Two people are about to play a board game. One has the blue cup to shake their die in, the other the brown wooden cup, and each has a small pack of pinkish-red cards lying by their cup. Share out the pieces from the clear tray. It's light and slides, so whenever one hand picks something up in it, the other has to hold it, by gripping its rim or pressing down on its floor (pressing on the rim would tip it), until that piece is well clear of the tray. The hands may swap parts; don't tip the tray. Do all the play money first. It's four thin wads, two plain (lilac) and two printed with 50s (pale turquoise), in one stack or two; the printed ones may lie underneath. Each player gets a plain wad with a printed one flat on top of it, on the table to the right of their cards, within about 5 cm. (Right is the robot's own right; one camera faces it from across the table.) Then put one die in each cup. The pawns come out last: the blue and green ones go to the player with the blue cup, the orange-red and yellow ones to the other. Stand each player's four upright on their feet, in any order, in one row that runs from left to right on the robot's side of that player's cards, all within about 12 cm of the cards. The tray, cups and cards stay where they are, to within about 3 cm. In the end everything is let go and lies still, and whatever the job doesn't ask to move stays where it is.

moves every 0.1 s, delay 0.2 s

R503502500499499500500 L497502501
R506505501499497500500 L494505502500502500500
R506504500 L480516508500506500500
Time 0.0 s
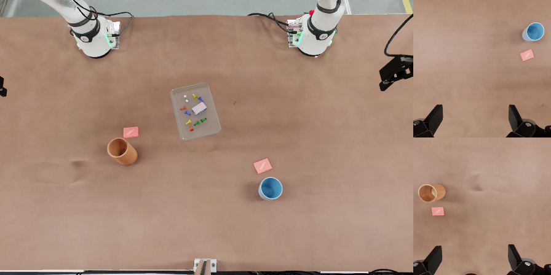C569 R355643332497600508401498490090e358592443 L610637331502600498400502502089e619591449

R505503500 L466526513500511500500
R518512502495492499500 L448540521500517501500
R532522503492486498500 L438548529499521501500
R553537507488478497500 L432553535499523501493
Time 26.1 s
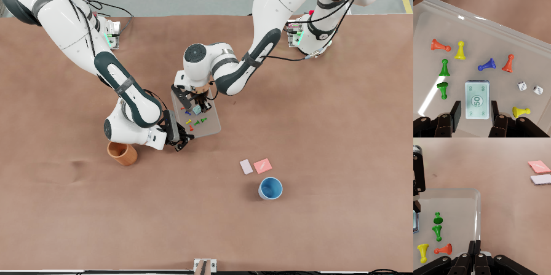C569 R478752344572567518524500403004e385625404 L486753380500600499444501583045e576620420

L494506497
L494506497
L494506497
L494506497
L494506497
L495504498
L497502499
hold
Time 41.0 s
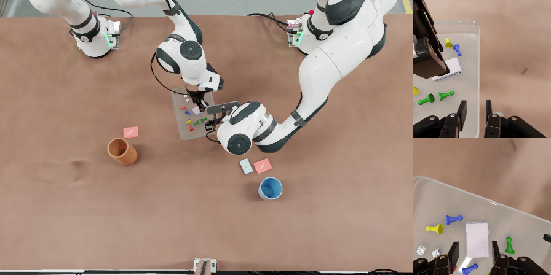C569 R484751379503600498556497417049e406612436 L505749364487579560598501521030e601646391

R503500498 L500512496
R503500498 L500508496
R502500499 L500505496
R502501499 L501504496
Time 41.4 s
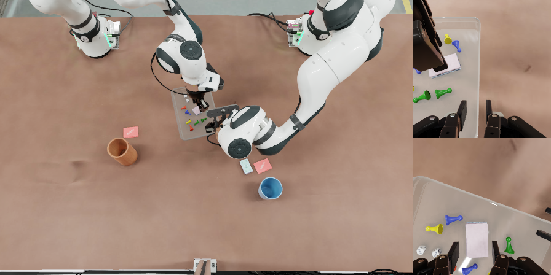C569 R484750379503600498556497417049e406612436 L505752364486578561597500523030e601649390

L501503496
L502504497
R500502500 L502504497
R500502500 L502504497
R500502500 L502504497
R500502500 L502504497
R500502500 L502504497
R500502500 L502504497
L502503497
L501502498
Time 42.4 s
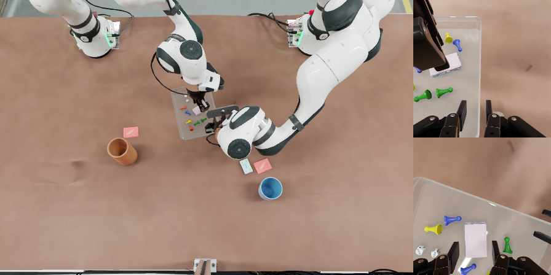C569 R485750379503600498556497417049e407612436 L504753363486578561597500523030e600650390

L501501498
hold
L501500499499500500470
L501499499499500500470
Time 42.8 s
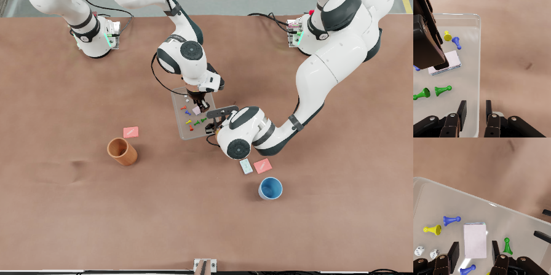C569 R485751379503600498556497417049e407612436 L505753363486578560597500523030e600650390

L501499499499500500472
L501499500500500500488
hold
hold
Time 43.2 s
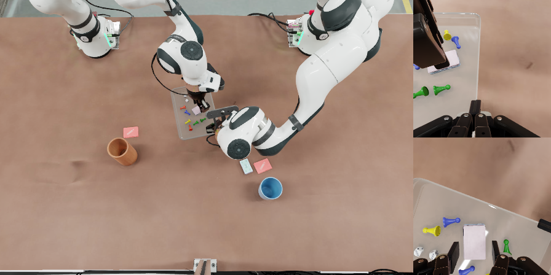C569 R485751379503600498556497417049e407612436 L505753363486579560597500523003e600650390

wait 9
R499503500501499501500
R498506500
R498510499
R499513498501499502500
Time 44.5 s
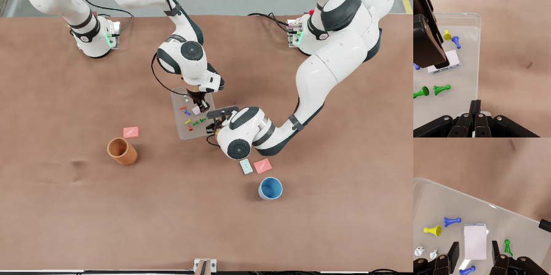C569 R484751379502600499556498418049e407613436 L505753363486579560597500523002e600650390

R500514499
R502514499
R503512499
R503509499
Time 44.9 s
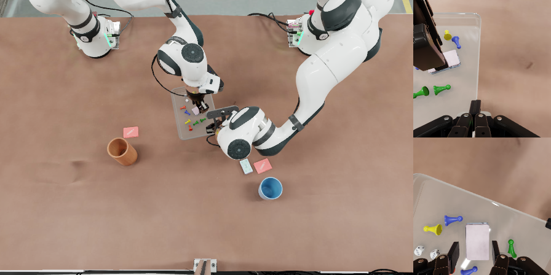C569 R483753379500600499557499418049e408614436 L505753363486579560597500523002e600650390

R503506498
R503504498
R503503498
R503503499
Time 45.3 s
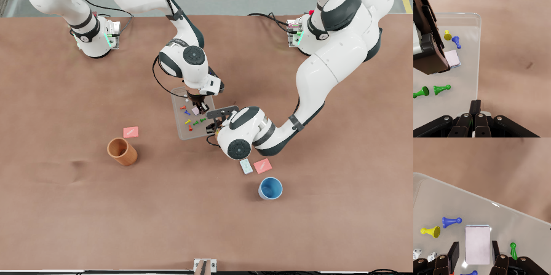C569 R483755379500600500557500418049e409615435 L505753362486579560597500523002e600650390

R502503499
R502503499
R502503499
R502502499
R502502499
R502502498
R502502498
R502502499
R502502499
R501501499
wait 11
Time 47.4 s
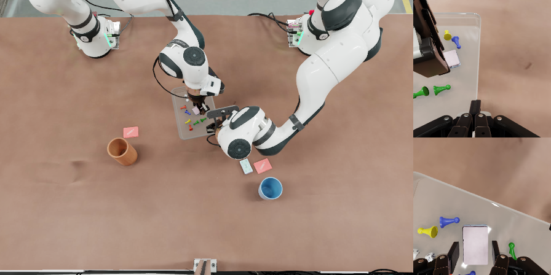C569 R484756379500600500557500418049e409615434 L505753363486579560597500523002e600649390

hold
hold
R500500500501500501460
R500500500501500501460
R500500500501500501460
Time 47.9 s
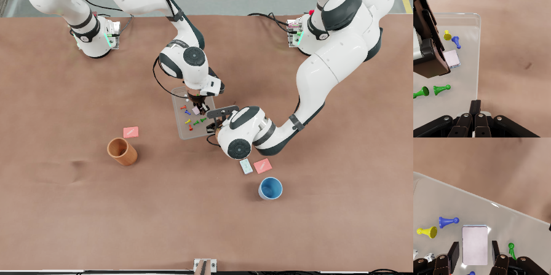C569 R484756378500600500557500418049e409616434 L505753363486579560597500523002e600649390

R499500501501500501467
R499500502501500501468
R499500502501500501468
R499500502
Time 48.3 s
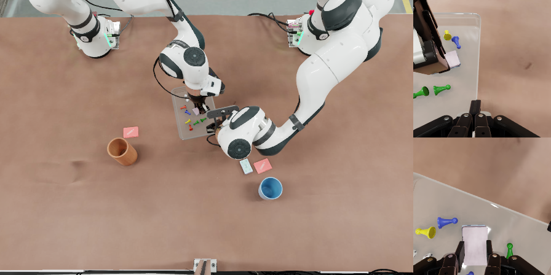C569 R484756378500600500557499418033e409616434 L505753363486579560597500523002e600649390

R499500502
R499500502
R499500502
R499495502
R499490501
R499478500
R498467500
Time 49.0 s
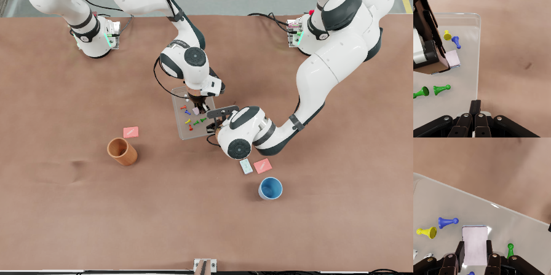C569 R484756378500600500557501418033e409615434 L505753363486579560597500523002e600649390

R488457499500506500490
R478451497500511500490
R455454492499525500490
R434461489499538500490
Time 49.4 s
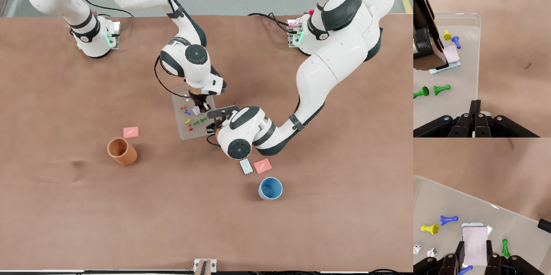C569 R485748377500600501555501416033e406612435 L505753363486579560597500523002e600649390

R414475488500549500490
R403486488500556499490
R401494489500559498490
R403498490500561497490
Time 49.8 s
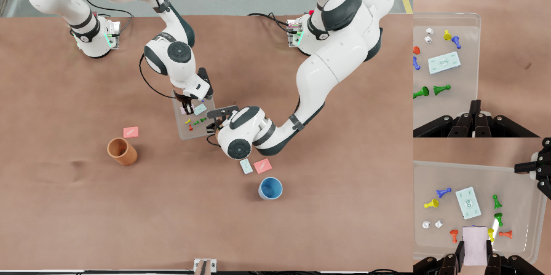C569 R465740369497600500517500401033e397605437 L505753363486579560597500523002e600649390

R406499491500562496490
R409498490499563496490
R411499490499563496490
R412500490499563496490
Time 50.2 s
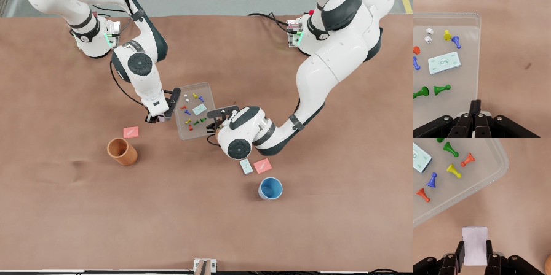C569 R439742362496600500465499406033e389601437 L505753363486579560597500523002e600649390

R415507490498561495490
R417514489498560496490
R431520492498552496490
R444525494498544497490
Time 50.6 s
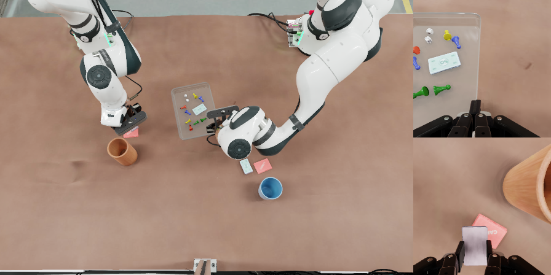C569 R411744355497600501417498444033e382599435 L505753363486579560597500523002e600649390

R466527497498531498490
R482529499498520499490
R494525501498512499490
R500521502498508499490
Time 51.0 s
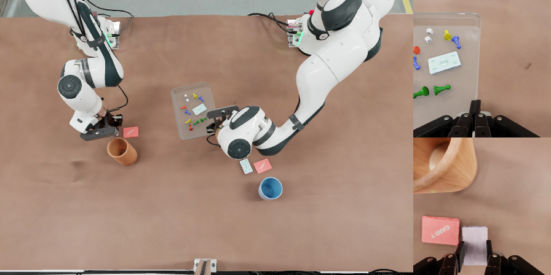C569 R393750352499600502402499480033e380600431 L505753363486579560597500523002e600649390

R502514501498506499490
R502509500498505498490
R501504498498505498490
R500501498498505498490
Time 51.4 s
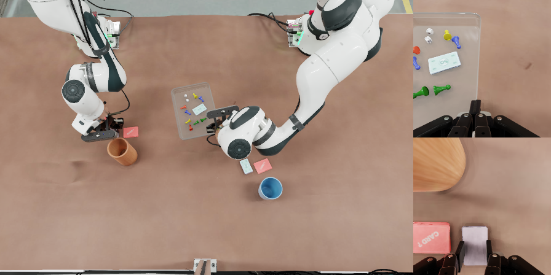C569 R392757353498600502401499484033e383603428 L505753363486579560597500523002e600649390

R499499498498504498490
R500499498498504498490
R500499499498504498490
R501500499498504498490
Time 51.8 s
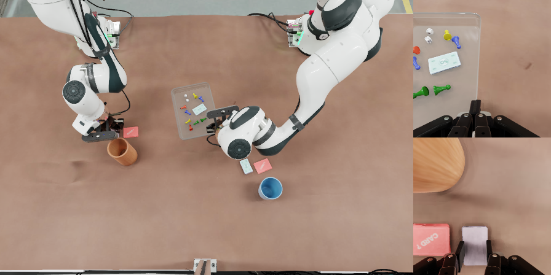C569 R392757352499600502401499485033e383603427 L505753363486579560597500523002e600649390

R500500499498504498490
R500500499498504499514
R500500499498503499512
R500499499498503499512
R500500499498503499509
R500500499498503499500
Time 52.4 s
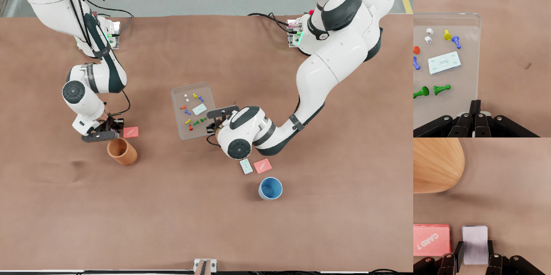C569 R392757352499600502401499486041e383603427 L505753363486579560597500523002e600649390

R500500499498503499500
R500500499498503499500
R500500499498503499500
R500500500499503499500
hold
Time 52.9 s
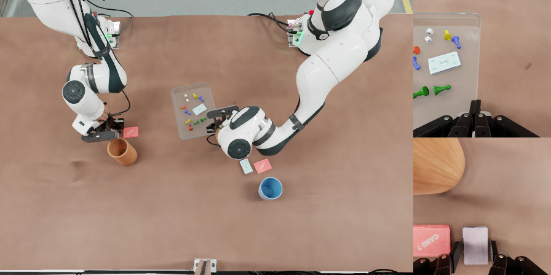C569 R392757352499600501401499486045e383603427 L505753363486579560597500523002e600649390

R499500502
R499495502
R499489502
R500478503499502499500
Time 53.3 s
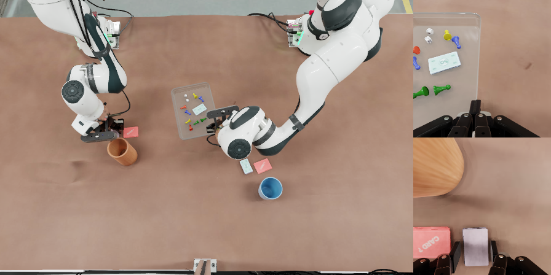C569 R392757352500600501401500487045e383603427 L505753363486579560597500523002e600649390

R502466503
R516458508500506499500
R529454516501510499500
R553462526502518499500
R571471532502524499500
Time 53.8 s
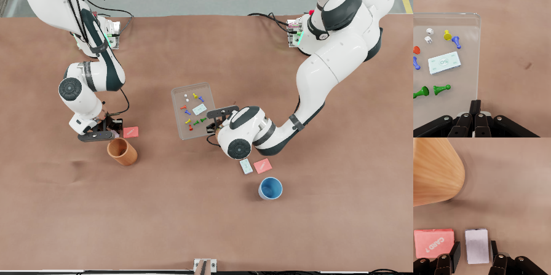C569 R394751350500600499400500492045e382601430 L505753363486579560597500523002e600649390

R583482536502528499500
R587488536502530500500
R589491533502531501500
R588492530502532501500
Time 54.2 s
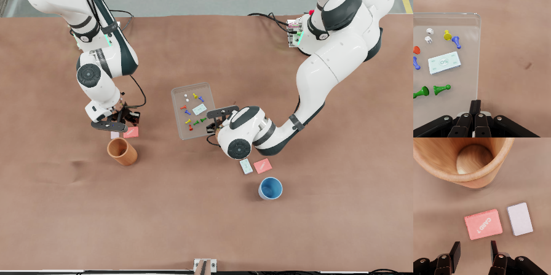C569 R416744358503600499401503517045e383598438 L505753363486579560597500523002e600649390

R588494526502533501500
R588497523502533502500
R589501522502533502500
R591504521502533502500
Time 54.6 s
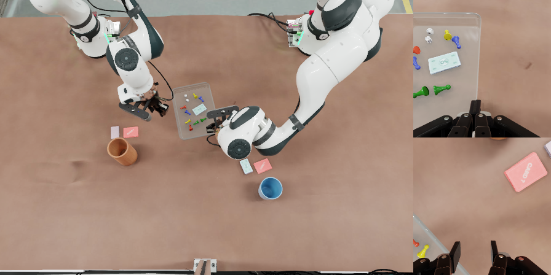C569 R445741369505600499413505548045e390599442 L505753363486579560597500523002e600650390

R585510519502531501500
R578516517502528501500
R555521510502521501500
R536523504502515502500
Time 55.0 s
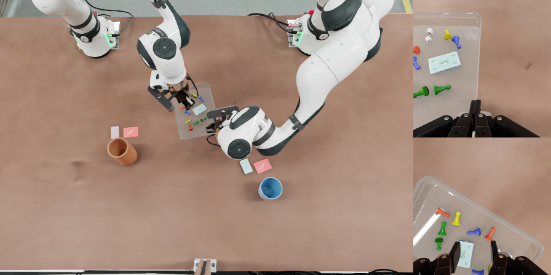C569 R472741377505600499433504574045e401605444 L505753363486579560597500523002e600650390

R517520498501509502500
R507516496501505502500
R503509497501503501500
R502504498
